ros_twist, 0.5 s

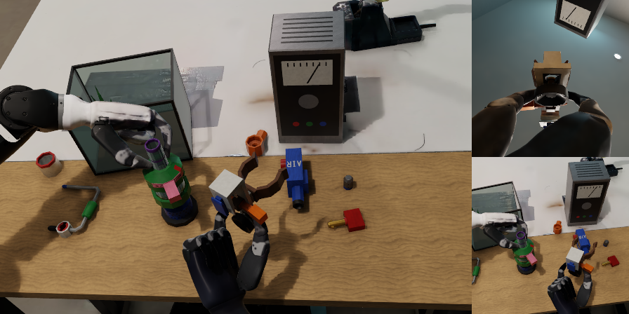R 373 -46 143, 73 -36 58, 49 87 -8, 31, tips -19 74 181, -21 130 190, -26 87 129, -44 91 126, -64 96 121. L 444 104 148, -58 -64 -50, 74 -67 -1, 23, tips 10 97 157, 9 151 162, 19 114 109, 37 109 105, 54 114 103. Camera 12 -189 710, 60 23 -76, 19 -97 -14

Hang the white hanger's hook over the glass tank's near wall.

right_twist: {linear: {x: 0.016, y: 0.011, z: -0.010}, angular: {x: 0.17, y: 0.07, z: 0.09}}
right_gripper: {position: 0.000}
right_thumb: {thumb_x: 0.000, thumb_y: 0.000, thumb_z: 0.000}
right_index: {index_x: 0.000, index_y: 0.000, index_z: 0.000}
right_middle: {middle_x: 0.000, middle_y: 0.000, middle_z: 0.000}
right_ring: {ring_x: 0.000, ring_y: 0.000, ring_z: 0.000}
right_little: {little_x: 0.000, little_y: 0.000, little_z: 0.000}
left_twist: {linear: {x: 0.000, y: 0.000, z: 0.000}, angular: {x: 0.00, y: 0.00, z: 0.00}}
left_gripper: {position: 0.000}
left_thumb: {thumb_x: 0.000, thumb_y: 0.000, thumb_z: 0.000}
left_index: {index_x: 0.000, index_y: 0.000, index_z: 0.000}
left_middle: {middle_x: 0.000, middle_y: 0.000, middle_z: 0.000}
left_ring: {ring_x: 0.000, ring_y: 0.000, ring_z: 0.000}
left_little: {little_x: 0.000, little_y: 0.000, little_z: 0.000}
